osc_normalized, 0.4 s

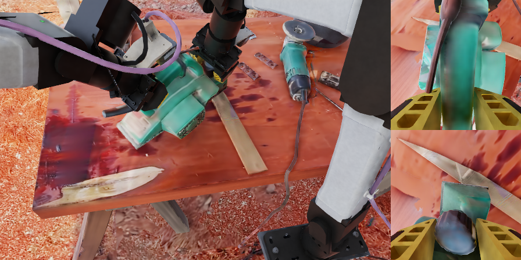R 395 -169 124, 29 -1 -96, -73 -64 -22, 46. L 304 -27 160, 39 -54 -74, -83 -56 -3, 32. Camera -81 2 556, 56 -19 -80, -19 -98 10

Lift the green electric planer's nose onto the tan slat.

[-0.063, -0.144, -0.019, 0.004, 0.010, -0.340, 1.00, 0.135, -0.075, 0.026, -0.013, -0.042, -0.383, 1.00]
